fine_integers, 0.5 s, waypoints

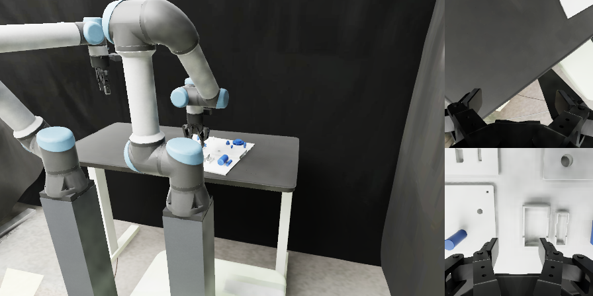R 383 -153 84, -1 0 -100, -19 -98 0, 47. L 330 253 326, 2 1 -100, -67 -74 -3, 85. Camera -807 -576 585, 90 22 -38, 24 -97 -1
38265,-15317,8368,31242,-2984,-127,4699,33033,25321,32641,-29137,11145,-260,8497

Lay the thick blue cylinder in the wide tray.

36617,-28127,6966,31256,-2849,19,4684,33031,25323,32636,-29137,11145,-258,8500
